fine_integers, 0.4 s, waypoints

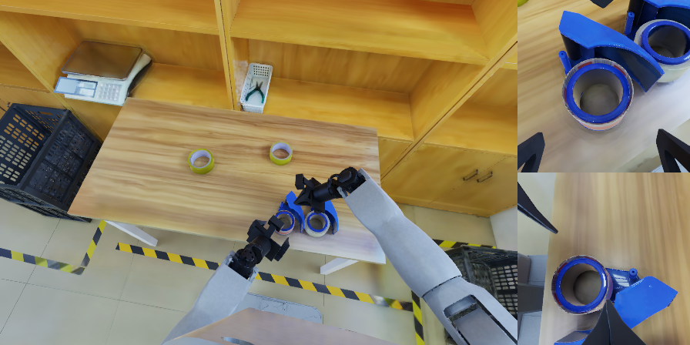R 474 2 122, -16 65 -74, 98 4 -18, 0. L 370 59 86, 67 -36 -65, -47 -88 0, 89. Base. Head 11 63. Camera 147 72 951, 45 9 -89, 20 -98 0
47422,217,12240,-17649,-17239,-4735,0,36972,5909,8588,26045,-6415,11944,8938,0,0,0,1998,11031

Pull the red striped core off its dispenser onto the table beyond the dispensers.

47539,737,12229,-17649,-17239,-4735,0,37065,5781,8655,26117,-6323,12077,8925,11,74,2,1998,11049
